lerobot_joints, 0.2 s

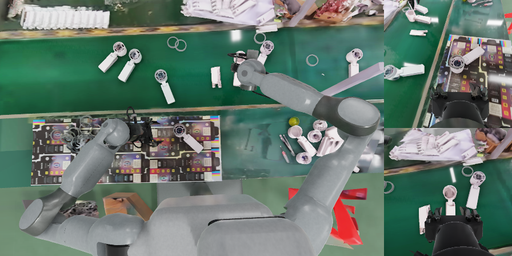R joints 23 51 -83 84 140 -14 51, 614 -207 97, 41 -7 -91, -16 -99 0, 59. L joints 52 -28 5 -111 -5 31 54, 332 176 74, 9 -49 -87, -99 -17 -1, 80. Camera 199 36 1237, 13 0 -99, -5 -100 0
{"right_j1.pos": 22.8, "right_j2.pos": 50.6, "right_j3.pos": -82.5, "right_j4.pos": 84.2, "right_j5.pos": 139.5, "right_j6.pos": -14.2, "right_j7.pos": 51.4, "right_grip.pos": 66, "left_j1.pos": 51.7, "left_j2.pos": -28.5, "left_j3.pos": 5.4, "left_j4.pos": -110.6, "left_j5.pos": -5.2, "left_j6.pos": 30.5, "left_j7.pos": 53.9, "left_grip.pos": 89}

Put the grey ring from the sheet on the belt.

{"right_j1.pos": 22.8, "right_j2.pos": 50.6, "right_j3.pos": -82.5, "right_j4.pos": 84.2, "right_j5.pos": 139.5, "right_j6.pos": -14.2, "right_j7.pos": 51.4, "right_grip.pos": 67, "left_j1.pos": 54.9, "left_j2.pos": -26.5, "left_j3.pos": 3.2, "left_j4.pos": -110.7, "left_j5.pos": -7.6, "left_j6.pos": 30.0, "left_j7.pos": 51.2, "left_grip.pos": 89}
